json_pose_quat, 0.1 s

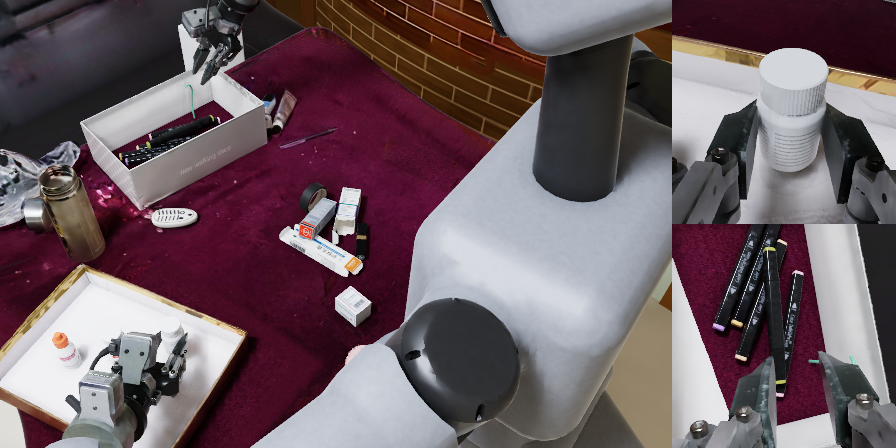R 743 -188 153, 39 29 -87, 92 -21 34, 27. L 419 205 52, 44 -81 -40, -88 -47 -2, 32. Camera -109 495 899, 41 -53 -74, -79 -61 0
{"right": {"position": [0.743, -0.188, 0.153], "rotation": [0.019, 0.735, 0.630, 0.251], "gripper": 0.027}, "left": {"position": [0.419, 0.205, 0.052], "rotation": [0.275, 0.714, -0.435, 0.475], "gripper": 0.032}}

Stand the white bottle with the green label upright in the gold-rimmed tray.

{"right": {"position": [0.742, -0.188, 0.153]}, "left": {"position": [0.418, 0.207, 0.032], "rotation": [0.280, 0.720, -0.429, 0.468], "gripper": 0.000}}
